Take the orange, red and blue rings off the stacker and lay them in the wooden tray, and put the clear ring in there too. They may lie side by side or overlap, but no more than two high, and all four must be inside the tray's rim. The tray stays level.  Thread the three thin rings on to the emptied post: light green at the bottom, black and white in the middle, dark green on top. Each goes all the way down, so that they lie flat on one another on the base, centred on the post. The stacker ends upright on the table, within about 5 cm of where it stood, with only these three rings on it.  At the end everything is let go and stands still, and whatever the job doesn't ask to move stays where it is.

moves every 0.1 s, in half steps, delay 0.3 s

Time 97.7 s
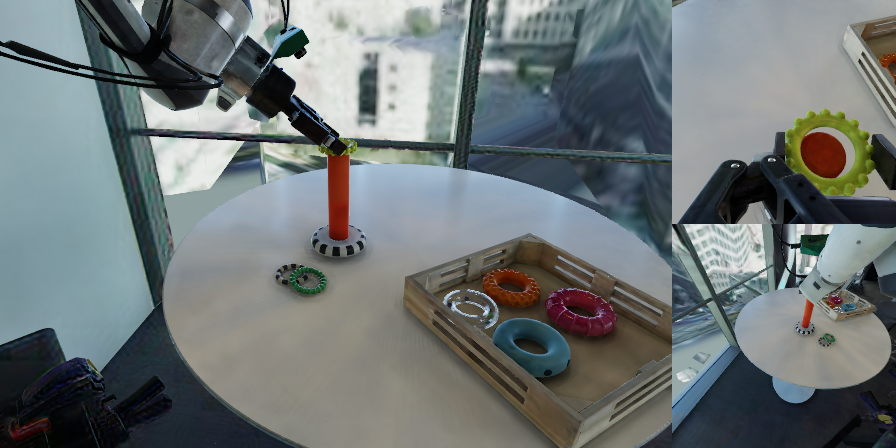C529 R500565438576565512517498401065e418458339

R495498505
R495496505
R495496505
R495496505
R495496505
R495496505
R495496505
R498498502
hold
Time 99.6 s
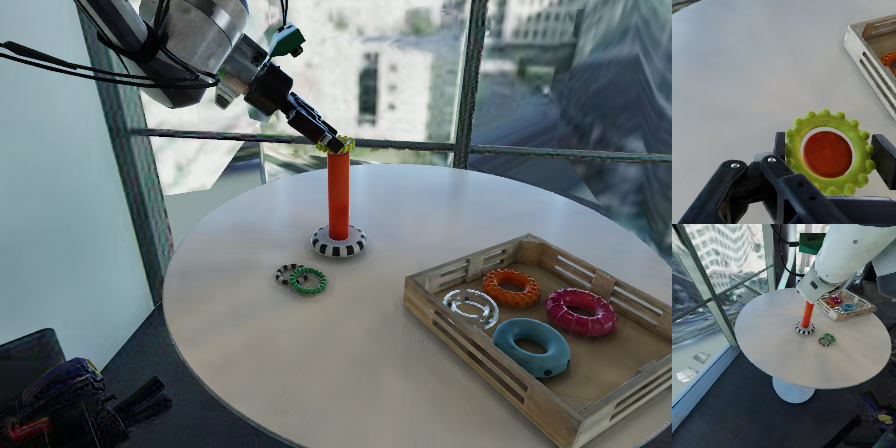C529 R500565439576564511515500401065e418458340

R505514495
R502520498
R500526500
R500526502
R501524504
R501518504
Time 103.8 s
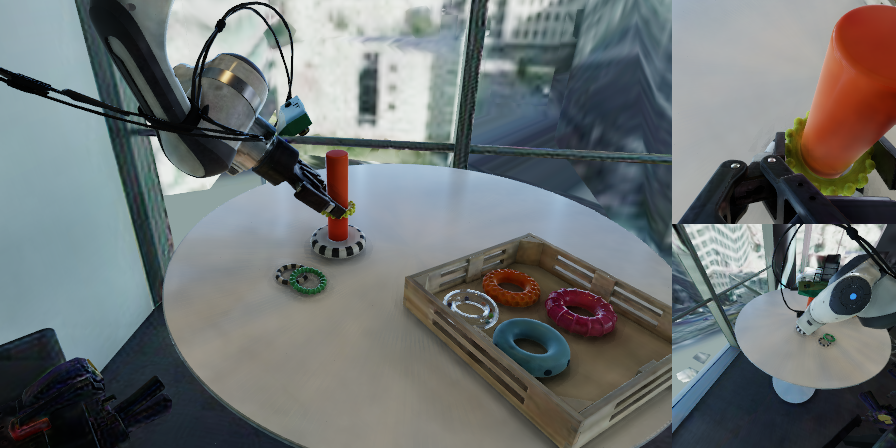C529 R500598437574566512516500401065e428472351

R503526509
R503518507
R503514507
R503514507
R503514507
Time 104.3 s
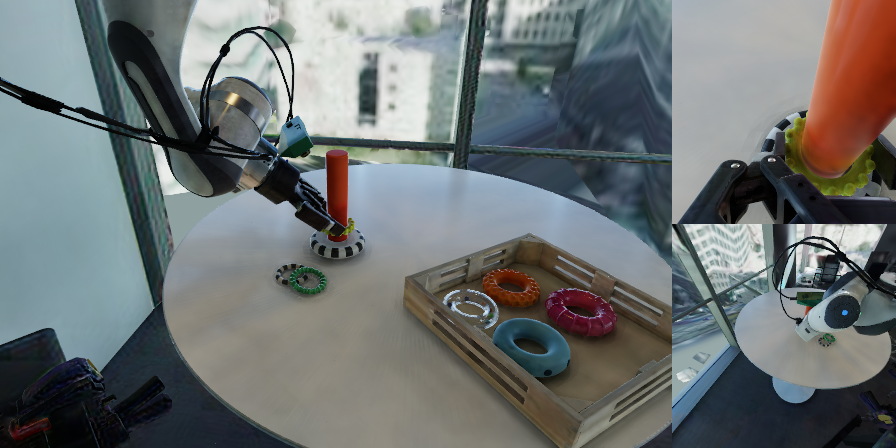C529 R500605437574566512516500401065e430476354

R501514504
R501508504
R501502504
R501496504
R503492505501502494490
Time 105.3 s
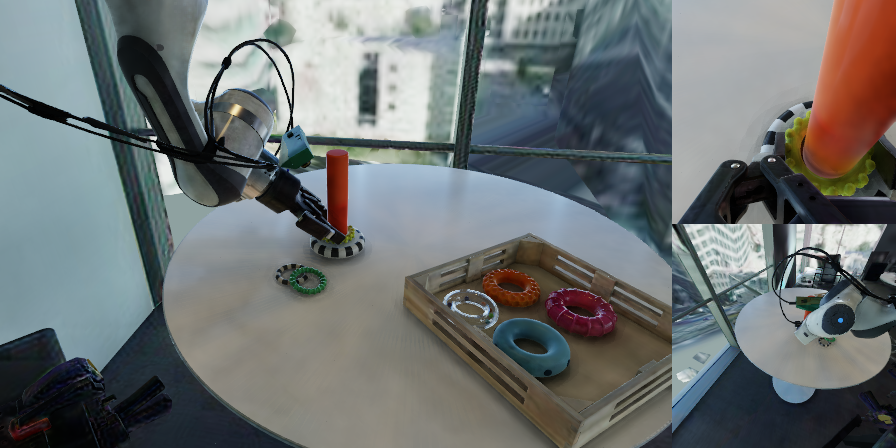C529 R500609438574566513516501401065e431479356

R502494500
R502494500
R502496500
hold
hold
hold
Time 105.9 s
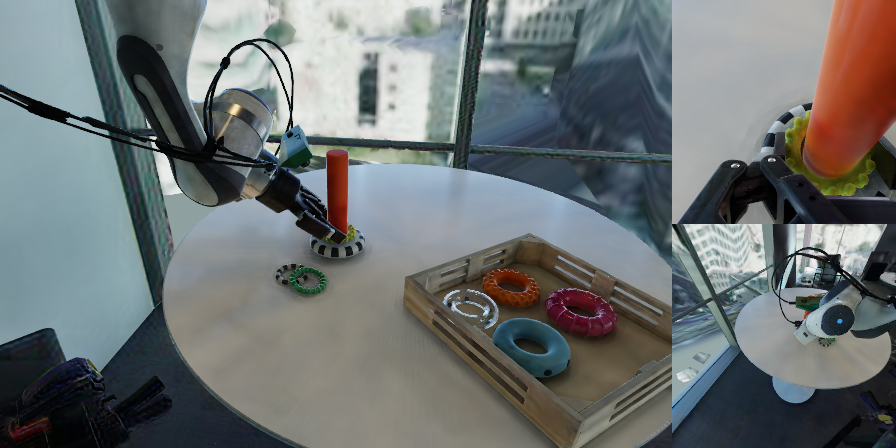C529 R500608438575565513516501401065e431479356

hold
R500500498498500500516
R500500498498500500516
R498500500500500500516
R498500500500500500510
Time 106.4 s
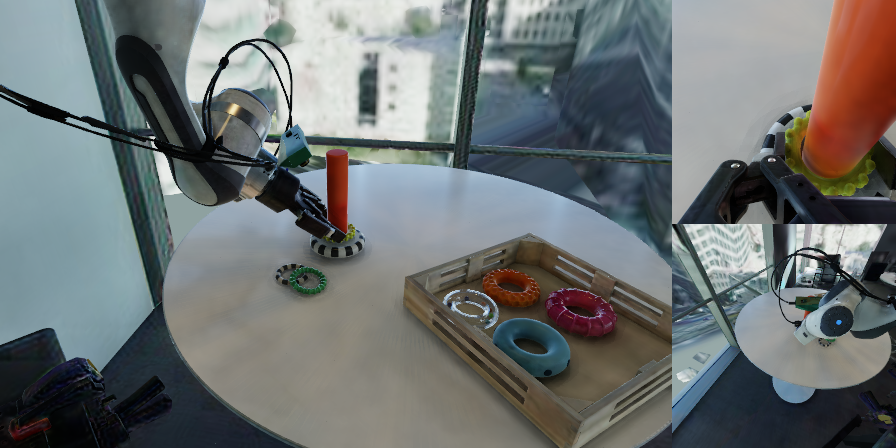C529 R501608438576564512516500401068e430479356

hold
hold
hold
hold
hold
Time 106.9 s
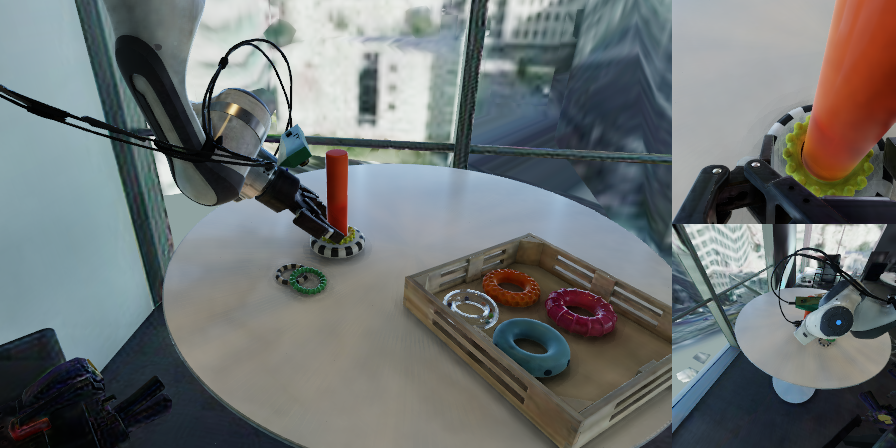C529 R500608438576564512516501401081e429478356

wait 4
R477486494
R455472492
R424448484
R399422476
R393420450498516502490
R397428427498530502490
R425450430498528502493
R441474420497536504500
R455492413497544504500
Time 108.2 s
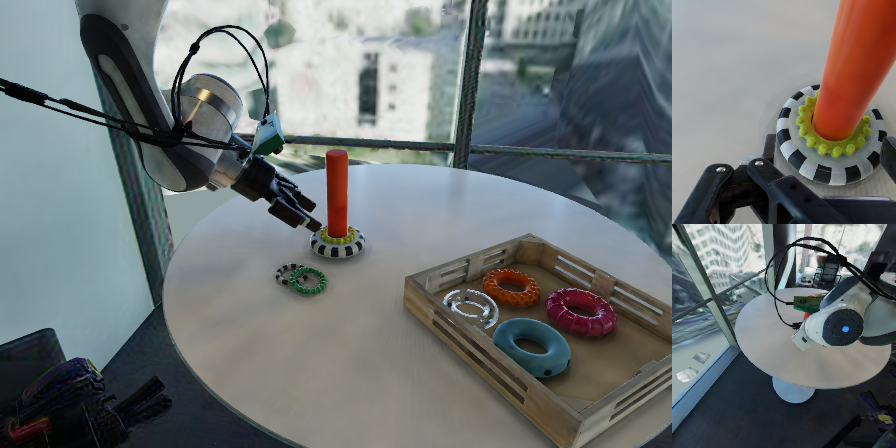C529 R487600438577563510512501401070e424473354

R458502405497554504500
R454506406499556504500
R458518415499550504500
R468528427499542504500
R478536439499536506500
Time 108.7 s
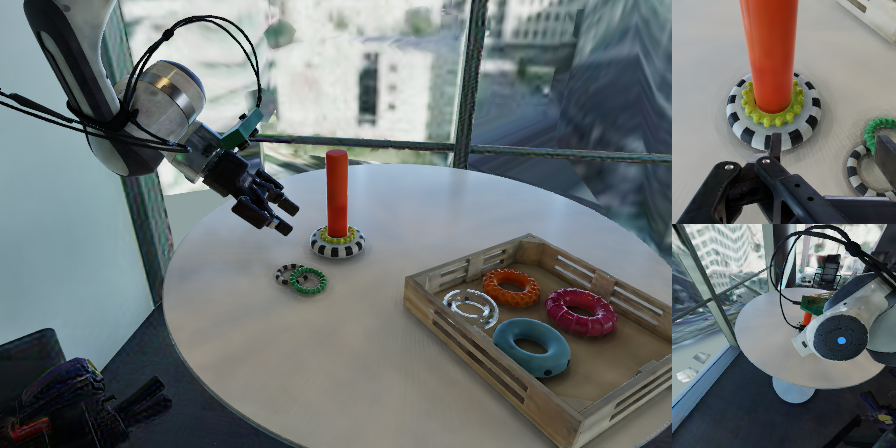C529 R479599425577563489485501401070e419468353

R483538450499530506500
R490536466499520506500
R496532479499514506500
R500528486499510506500
R504524489499508506500
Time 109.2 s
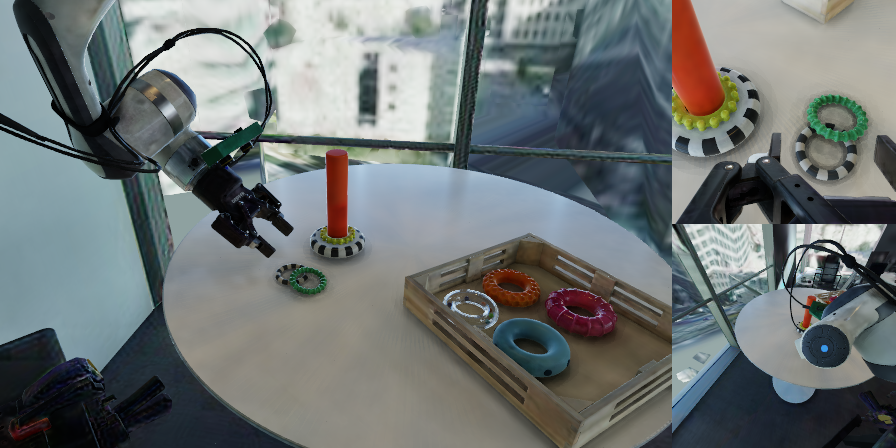C529 R476603414573563474465502406070e419470355

R506522491499508506500
R505522493499506506500
R505524493499506506500
R503520494499504506500
R503514496499504506500
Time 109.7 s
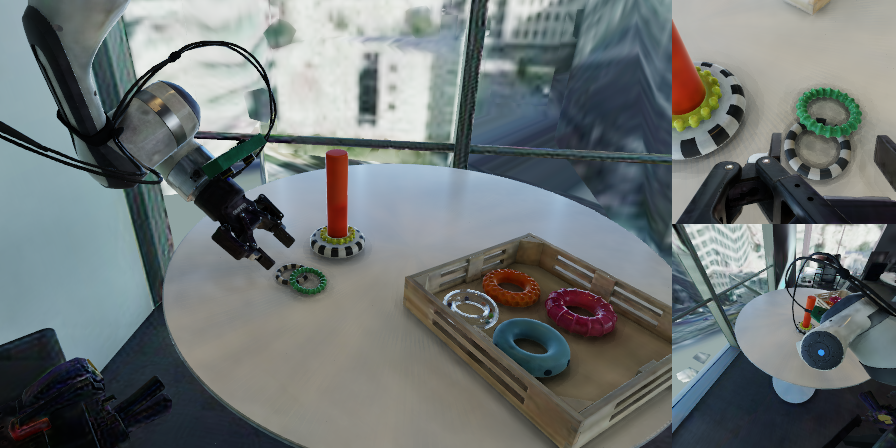C529 R476607413573563472463501407070e420472357

R500510498499504506500
R500506500
R500506500
R500506498
R498506498
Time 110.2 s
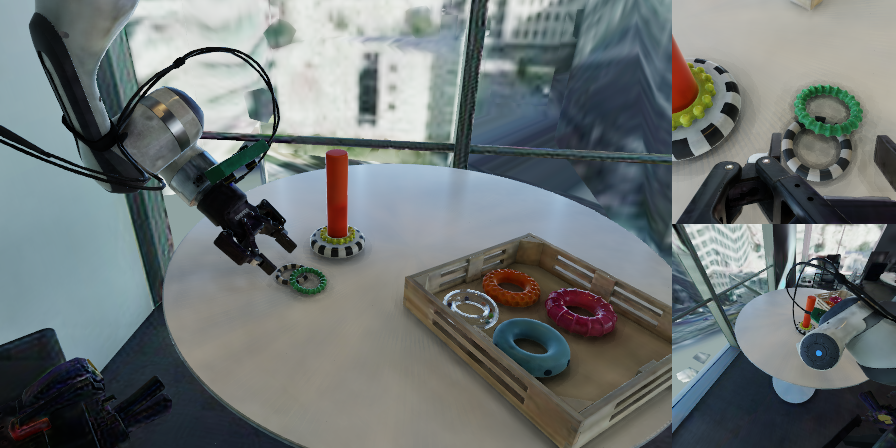C529 R477609412572563471462501407070e420473357

R499506496
R499506496
R499504496
R496504497
R496504497
R496504497
R496504497
R496504497
R496504499
R496502501
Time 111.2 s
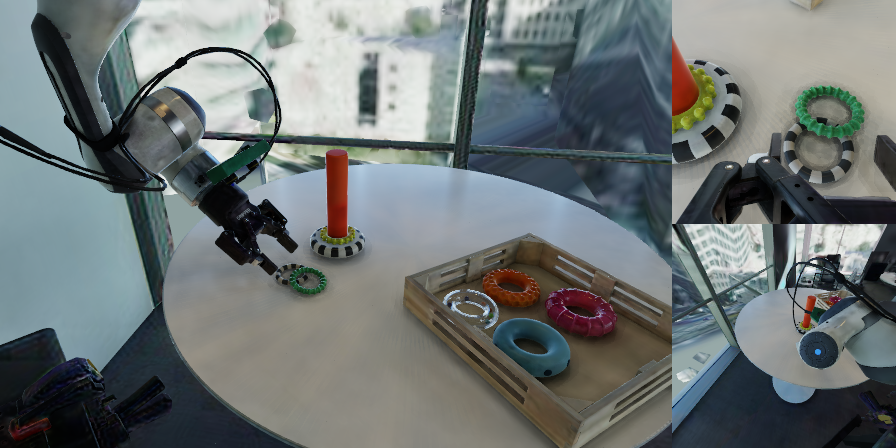C529 R477609412571563470461501408070e421474357

R496502501
hold
hold
hold
R506508503500504500500
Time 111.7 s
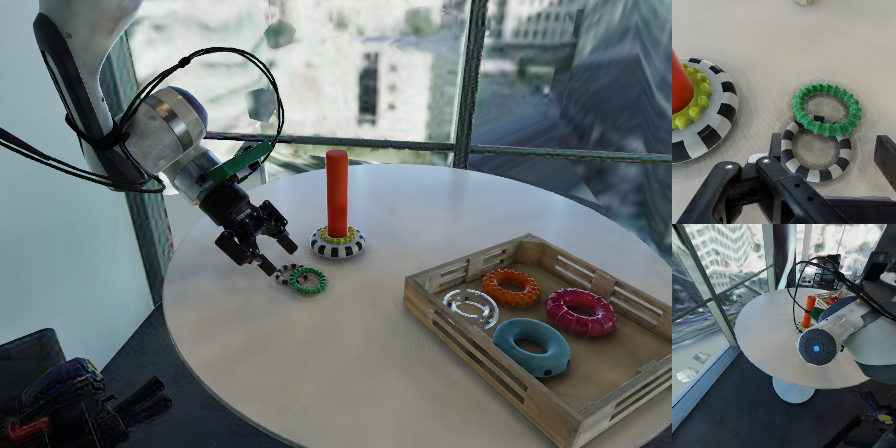C529 R477610412570564469460500408070e422474358

R514514502500510500500
R514514502500512500500
R516516501500510500500
R514516499498506498500
R513516496
R513514496
R513514496
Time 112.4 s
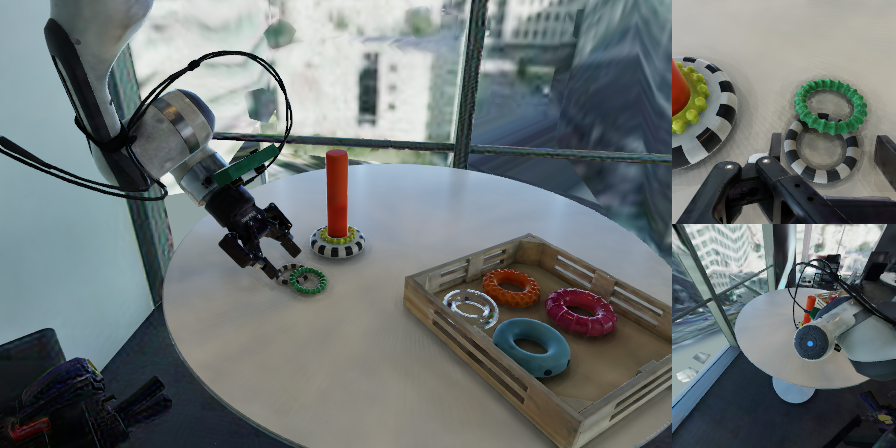C529 R478612412568566467456500410070e423476359

R515510497
R513506496
R513502498
R511498498
R511496498
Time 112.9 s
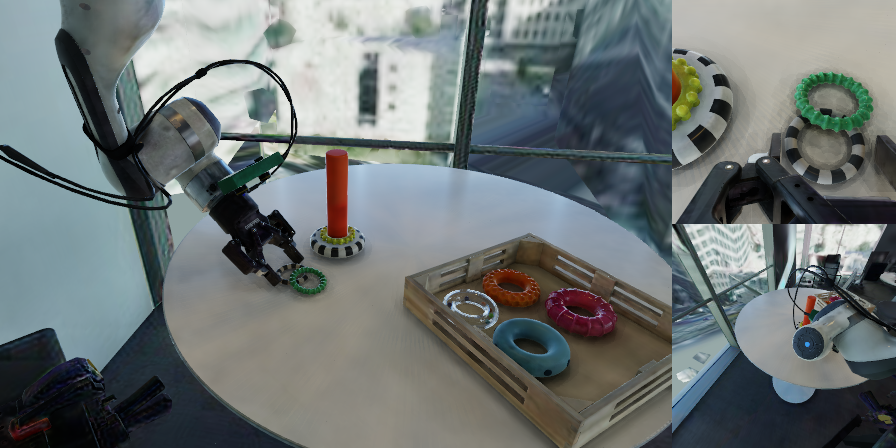C529 R479615412567566465455499411070e425478360

R511496498
R511496498
R511496498
R511496498
R508498499
R506498501
R504498503
R503498505
R501498504
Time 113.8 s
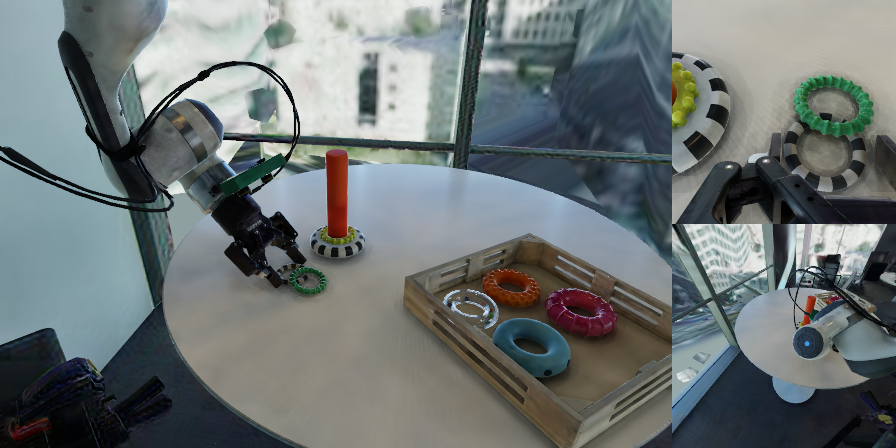C529 R480615411567566465454499411070e425479360

R501498504
R501498504
R501498504
R501498504
R499498504
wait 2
R500498500500500498460
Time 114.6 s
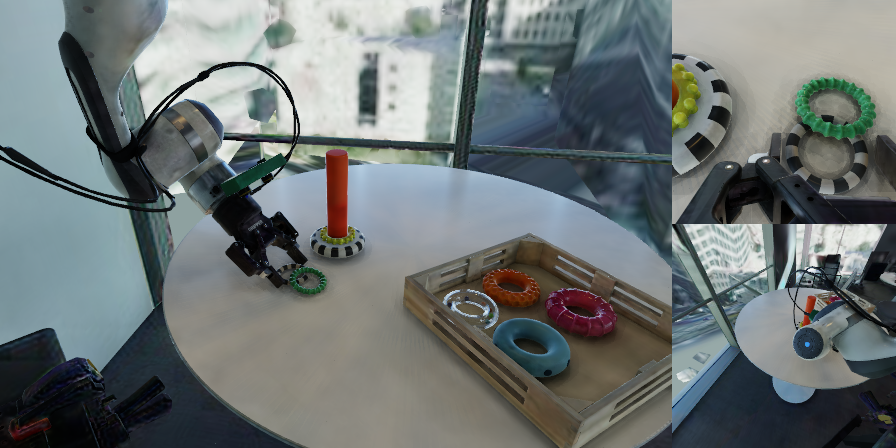C529 R481615411568565465455499411070e425479360

R502498500500502498460
R502498500500502498460
R498502498502502500460
R498502498502500500460
R498502498502500500460
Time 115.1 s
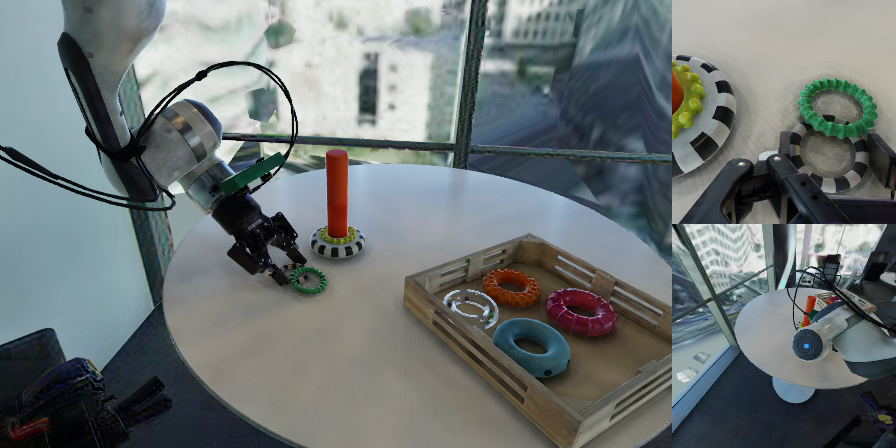C529 R481615412568564465455500411059e424479360

hold
hold
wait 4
R496502497
R496502497
R496502497
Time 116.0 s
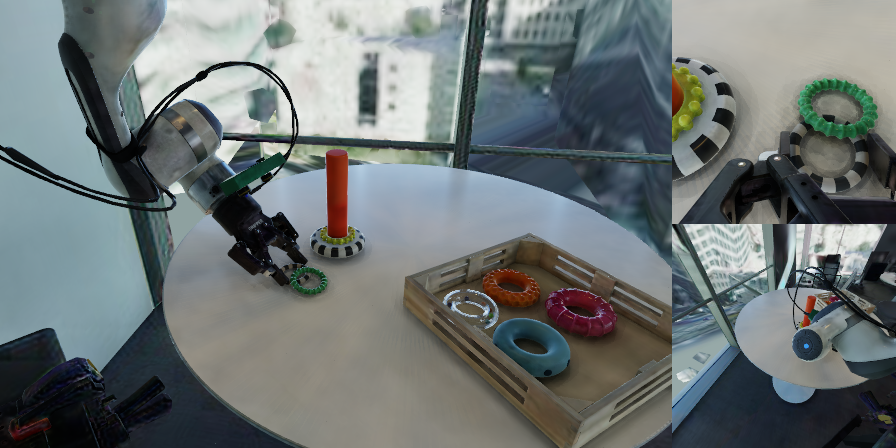C529 R481615412569564466455500411059e424479361

R496502497
R496502497
R496502497
R496502497
R496502497
R482500511
R468498523
R453492534
R444488543
R451448538
R464408530498506502490
R492364523496508499490
R511332520494506501490
R525320519493504503490
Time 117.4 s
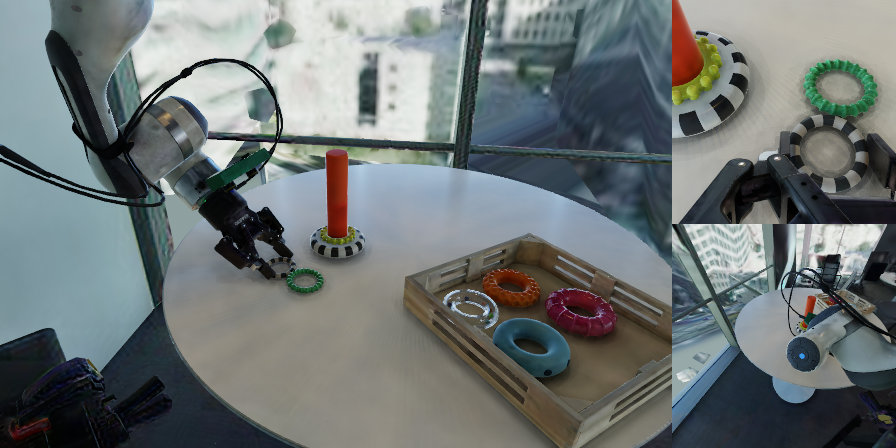C529 R473613418569565469457502410059e421477360

R534320516493502503490
R538326515493502505490
R538334513493502505490
R536338515493504507490
R536340517491504506490
